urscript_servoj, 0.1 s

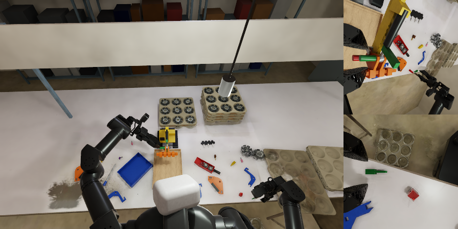R joints 36 -53 -40 -91 31 -39 83, 219 -585 43, 0 0 -100, 95 30 0, 45. L joints -94 37 -94 -66 62 35 -79, 505 76 275, -30 -76 -57, -90 2 45, 34. Camera -57 16 1258, 64 -3 -77, -5 -100 0
servoj([0.6356, -0.9288, -0.7035, -1.5892, 0.5464, -0.6813, 1.4452]) # right
rq_move(131) # right
servoj([-1.6474, 0.6396, -1.6441, -1.1453, 1.0851, 0.6071, -1.3873]) # left
rq_move(162) # left

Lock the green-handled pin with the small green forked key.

servoj([0.6204, -0.9272, -0.6652, -1.5596, 0.5665, -0.6814, 1.4149]) # right
rq_move(172) # right
rq_move(163) # left
